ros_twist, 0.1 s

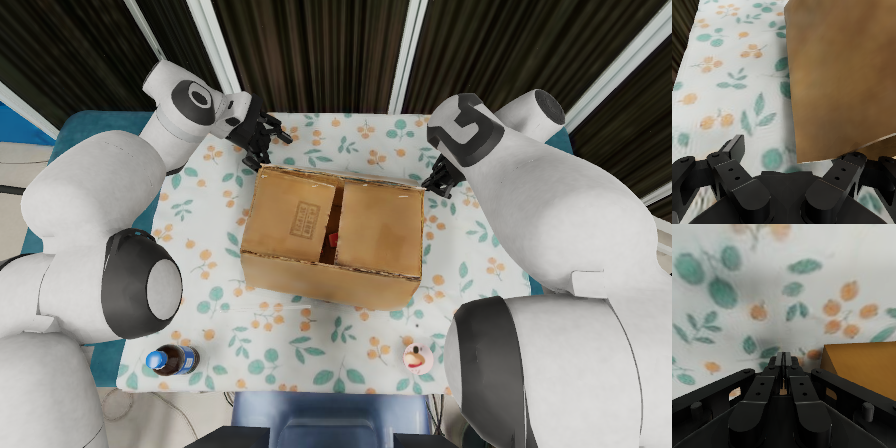R 661 -215 69, 5 36 -93, -99 14 0, 1. L 731 138 60, -10 -70 -71, -99 14 0, 85. Camera 256 -13 839, 36 2 -93, 4 -100 -1

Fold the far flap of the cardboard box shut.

right_twist: {linear: {x: -0.014, y: -0.056, z: 0.042}, angular: {x: 0.02, y: 0.01, z: 0.00}}
right_gripper: {position: 0.000}
left_twist: {linear: {x: 0.035, y: -0.010, z: 0.065}, angular: {x: 0.00, y: 0.00, z: 0.12}}
left_gripper: {position: 0.085}
